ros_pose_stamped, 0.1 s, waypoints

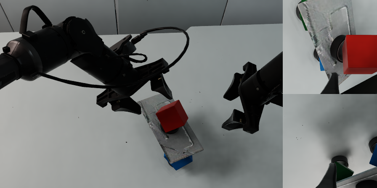R 301 -215 155, 9 33 -94, -96 29 1, 74. L 311 -37 201, -6 -60 -79, 4 -80 60, 72. Camera 8 7 667, 57 -4 -82, -7 -100 0
right_pose: {position: {x: 0.3009, y: -0.2150, z: 0.1550}, orientation: {x: -0.587, y: 0.791, z: 0.108, w: 0.136}}
right_gripper: {position: 0.0739}
left_pose: {position: {x: 0.3115, y: -0.0367, z: 0.2014}, orientation: {x: 0.947, y: 0.010, z: -0.033, w: 0.319}}
left_gripper: {position: 0.0724}

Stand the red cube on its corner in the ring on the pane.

right_pose: {position: {x: 0.3010, y: -0.2149, z: 0.1550}, orientation: {x: -0.588, y: 0.791, z: 0.107, w: 0.134}}
right_gripper: {position: 0.0751}
left_pose: {position: {x: 0.3003, y: 0.0338, z: 0.2039}, orientation: {x: 0.950, y: 0.041, z: -0.023, w: 0.309}}
left_gripper: {position: 0.0732}
